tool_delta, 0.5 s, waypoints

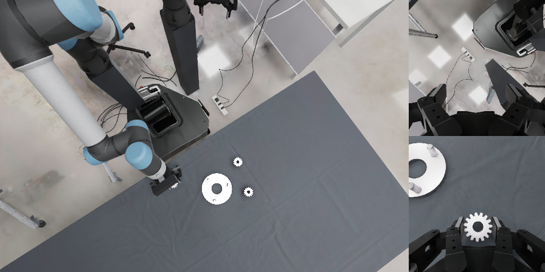R -135 853 -58, 25 90 -37, -82 0 -57, 39. L 38 618 557, -1 100 -1, -99 -1 14, 85. Camera 926, 0 99 17, 100 0 0

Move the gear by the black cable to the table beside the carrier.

R495358479509500483479 L500500500
